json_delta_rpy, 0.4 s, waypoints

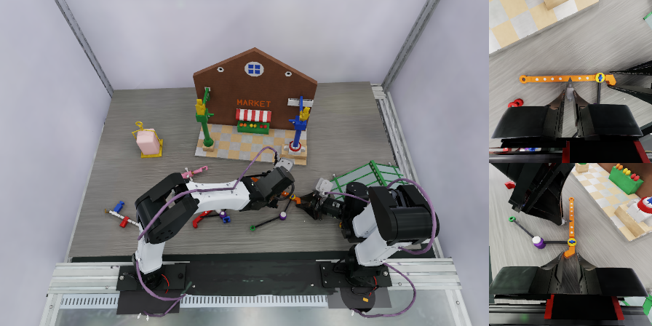R 231 -166 19, 48 83 -28, 87 -49 1, 24. L 255 -70 25, 55 -32 -77, -50 -87 0, 15. Camera -162 7 966, 50 1 -87, -1 -100 -2

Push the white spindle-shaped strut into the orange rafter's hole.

{"right": {"position": {"x": 0.0, "y": 0.0, "z": 0.1}, "rotation": {"roll": 0.0, "pitch": -0.1, "yaw": 0.1}, "grip": 0.00}, "left": {"position": {"x": 0.5, "y": -0.9, "z": -3.7}, "rotation": {"roll": 0.4, "pitch": 0.2, "yaw": -0.1}, "grip": 0.00}}
